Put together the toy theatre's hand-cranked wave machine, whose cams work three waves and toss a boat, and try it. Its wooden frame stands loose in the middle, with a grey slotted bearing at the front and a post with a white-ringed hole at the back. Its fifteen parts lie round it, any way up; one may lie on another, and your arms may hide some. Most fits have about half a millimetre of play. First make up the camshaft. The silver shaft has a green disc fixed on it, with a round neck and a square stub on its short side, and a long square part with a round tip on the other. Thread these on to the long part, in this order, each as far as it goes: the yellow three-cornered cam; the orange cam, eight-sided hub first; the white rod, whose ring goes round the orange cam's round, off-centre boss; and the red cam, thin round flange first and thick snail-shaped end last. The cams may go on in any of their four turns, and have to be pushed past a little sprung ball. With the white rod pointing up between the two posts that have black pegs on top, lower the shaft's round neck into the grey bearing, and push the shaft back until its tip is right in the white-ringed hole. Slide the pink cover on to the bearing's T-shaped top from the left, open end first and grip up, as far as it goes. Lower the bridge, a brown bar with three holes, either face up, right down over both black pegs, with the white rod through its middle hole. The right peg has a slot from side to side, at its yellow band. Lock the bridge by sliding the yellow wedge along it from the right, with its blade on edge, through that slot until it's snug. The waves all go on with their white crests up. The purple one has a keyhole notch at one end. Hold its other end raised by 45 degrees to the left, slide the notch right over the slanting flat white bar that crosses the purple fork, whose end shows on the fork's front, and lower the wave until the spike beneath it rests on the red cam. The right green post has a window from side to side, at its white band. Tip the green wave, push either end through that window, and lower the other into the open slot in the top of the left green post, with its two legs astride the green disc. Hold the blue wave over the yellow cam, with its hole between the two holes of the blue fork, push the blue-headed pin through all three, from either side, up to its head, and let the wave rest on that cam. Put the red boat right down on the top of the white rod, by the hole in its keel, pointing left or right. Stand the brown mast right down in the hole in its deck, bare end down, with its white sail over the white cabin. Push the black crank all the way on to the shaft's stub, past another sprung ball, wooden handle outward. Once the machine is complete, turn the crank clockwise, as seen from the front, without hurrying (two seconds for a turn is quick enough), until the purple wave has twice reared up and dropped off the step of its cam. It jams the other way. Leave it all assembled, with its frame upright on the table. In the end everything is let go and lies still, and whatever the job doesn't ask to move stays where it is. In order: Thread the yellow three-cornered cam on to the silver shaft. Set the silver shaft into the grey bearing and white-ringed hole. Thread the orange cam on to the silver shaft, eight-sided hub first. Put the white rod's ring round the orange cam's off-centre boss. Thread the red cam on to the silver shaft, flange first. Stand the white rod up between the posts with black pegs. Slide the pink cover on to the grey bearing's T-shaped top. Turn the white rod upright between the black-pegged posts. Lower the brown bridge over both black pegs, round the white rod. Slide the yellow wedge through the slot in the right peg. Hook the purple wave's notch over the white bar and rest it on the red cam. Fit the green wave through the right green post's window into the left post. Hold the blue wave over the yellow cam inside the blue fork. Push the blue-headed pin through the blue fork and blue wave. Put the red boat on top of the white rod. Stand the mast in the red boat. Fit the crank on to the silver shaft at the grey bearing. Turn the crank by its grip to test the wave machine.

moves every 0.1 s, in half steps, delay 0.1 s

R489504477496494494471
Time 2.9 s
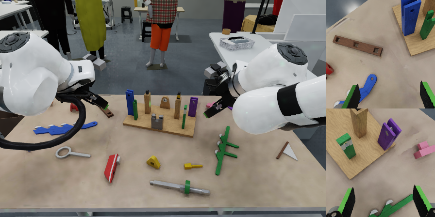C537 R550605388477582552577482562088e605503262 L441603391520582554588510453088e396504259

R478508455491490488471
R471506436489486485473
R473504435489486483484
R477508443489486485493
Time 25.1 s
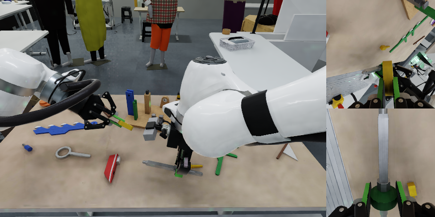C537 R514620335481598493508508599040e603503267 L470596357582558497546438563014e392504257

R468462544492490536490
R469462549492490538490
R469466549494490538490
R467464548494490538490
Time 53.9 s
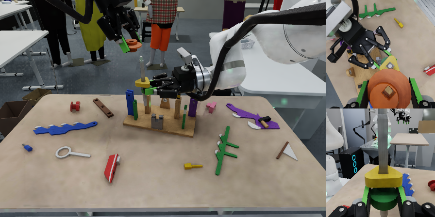C537 R485580384404500472472497596040e583514307 L479548387545586477452502412061e409508292

hold
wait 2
L512498493500502498490
L521498487
L523500485
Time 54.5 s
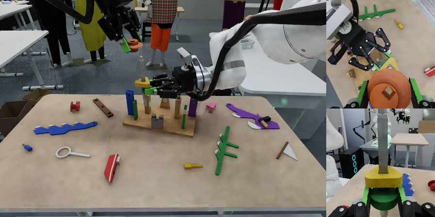C537 R485580384404500472472497596040e583514307 L482547386545586477451502413061e409508292

L512500493
L506500494502500500490
L508500494
L512502491
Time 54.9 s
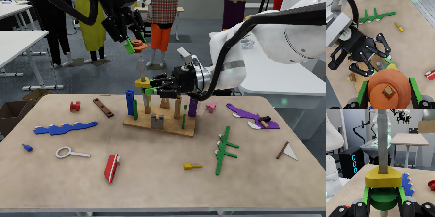C537 R485580384404500472472497596040e583514307 L484547385546586477452503413061e409508291

L512502491
L512502493
L508500494
L504500498
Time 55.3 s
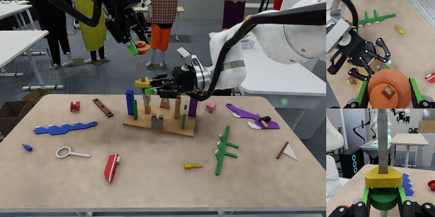C537 R485580384404500472472497596040e583514307 L487547383546586478451503413061e409507290

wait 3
L498504500
L498508500502500500490
L500514500
L500516498
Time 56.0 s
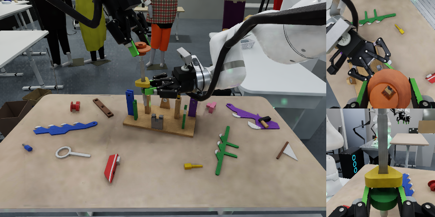C537 R485580384404500472472497596040e583514307 L486549383546586478452504413060e409507289

L500514500
L500512500
L500512500
L500512500
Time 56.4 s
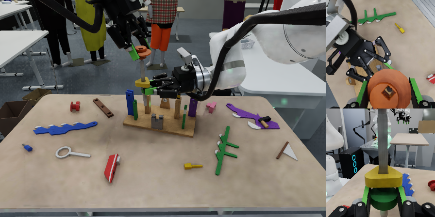C537 R485580384404500472472497596040e583514307 L486551383546586478452503413060e408507289

L500512500
L500512500
L500512500
L500514500
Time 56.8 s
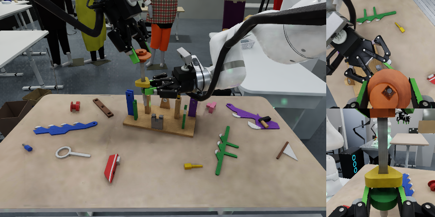C537 R485580384404500472472497596040e583514307 L486554383546586478452503413060e408507288

L502514500
L502514500
L502514500
L502512500
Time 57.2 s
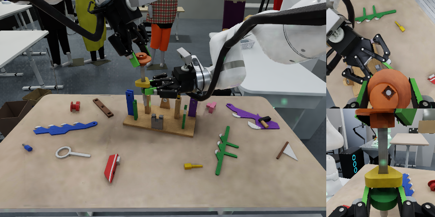C537 R485580384404500471471497596040e583514307 L486556383545586478452503413060e408507288

L502512500
L502514500
L502514500
L502512500
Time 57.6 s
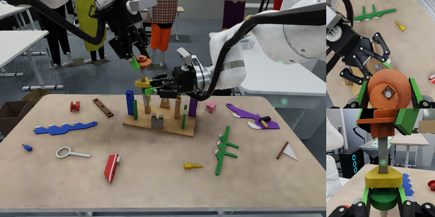C537 R485580384404500471471497596040e583514307 L487559383545586478452503413060e408507288

L502512500
L500512500
L500514500
L500514500
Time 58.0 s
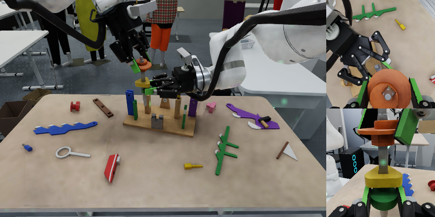C537 R485580384404500471471497596040e583514307 L487562383545586478452503413060e408507288

L502512500
L502512500
L502512500
L502512500
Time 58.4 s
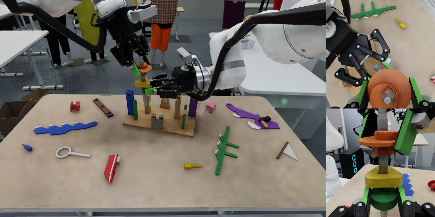C537 R485580384404500472472497596040e583514307 L487564383545586478452503413060e408507288

L502510500
L502512500
L502512500
L502512500
